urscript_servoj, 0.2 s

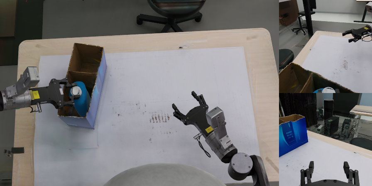R joints -26 13 0 -108 7 1 24, 407 -147 158, 85 48 -21, 49 -87 0, 69. L joints -29 54 38 -76 -34 1 -64, 450 198 197, 23 -85 -47, -97 -26 0, 32. Camera 110 16 1169, 32 -2 -95, -6 -100 0
servoj([-0.4514, 0.2292, 0.0045, -1.8771, 0.1162, 0.0174, 0.4152]) # right
rq_move(3) # right
servoj([-0.5020, 0.9503, 0.6624, -1.3307, -0.5999, 0.0135, -1.1129]) # left
rq_move(138) # left

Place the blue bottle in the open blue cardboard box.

rq_move(0) # right
servoj([-0.5035, 0.9445, 0.6657, -1.3266, -0.5964, 0.0075, -1.1137]) # left
rq_move(255) # left
